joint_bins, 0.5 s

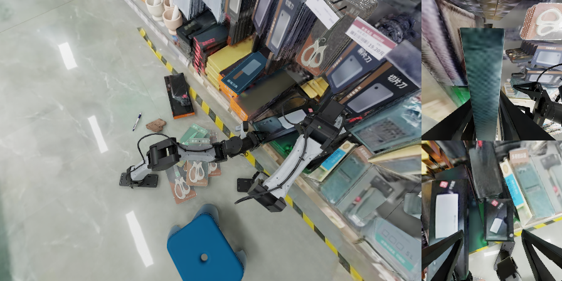R joints -36 67 89 -87 15 28, 152 -473 301, 18 -46 -87, -92 -39 1, 98. L joints -75 133 92 40 -13 -91, 208 -321 201, 47 -88 -1, 1 0 100, 29. Camera -112 -104 964, 35 4 -94, 5 -100 -3

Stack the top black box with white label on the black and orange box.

128 128 128 128 128 128 255 128 128 128 128 128 129 21
